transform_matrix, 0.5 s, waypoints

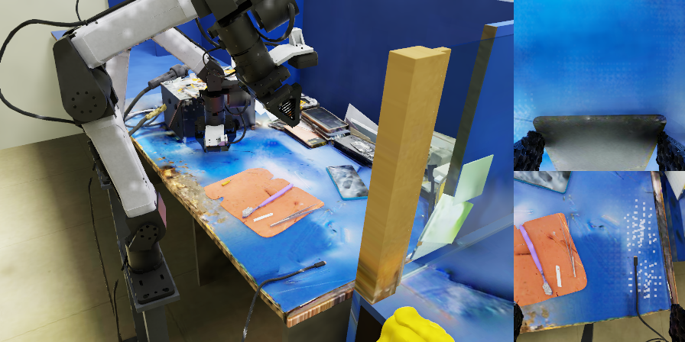R 273 -279 308, 49 -1 -87, -3 -100 0, 94. L 308 204 14, 7 24 -97, -96 29 0, 73. Camera -76 -936 606, 36 79 -50, 91 -42 0
right matrix: 0.871 -0.030 0.490 0.273 -0.028 -1.000 -0.011 -0.279 0.490 -0.004 -0.872 0.308; gripper: 0.094
left matrix: -0.282 -0.957 0.072 0.308 -0.926 0.291 0.242 0.204 -0.253 0.002 -0.968 0.014; gripper: 0.073

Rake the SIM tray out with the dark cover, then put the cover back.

left matrix: -0.265 -0.964 0.033 0.309 -0.946 0.266 0.183 0.207 -0.185 0.017 -0.983 0.016; gripper: 0.060
